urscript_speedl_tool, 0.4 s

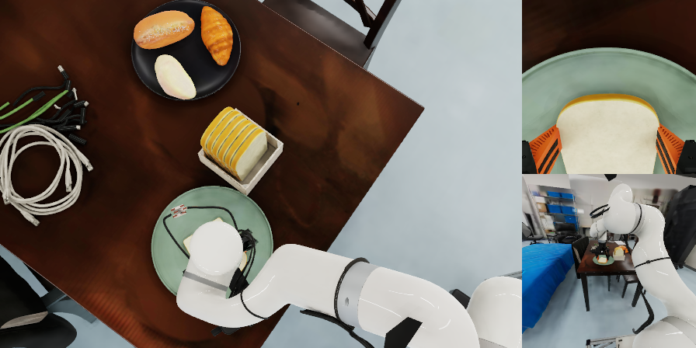R -89 1418 167, -4 100 6, -83 0 -55, 97. Camera 1429, 0 97 25, 100 0 0

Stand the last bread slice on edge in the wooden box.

speedl(in_tool([-0.004, 0.000, -0.062, 0.00, 0.00, 0.00]), a=5)
rq_move(84)
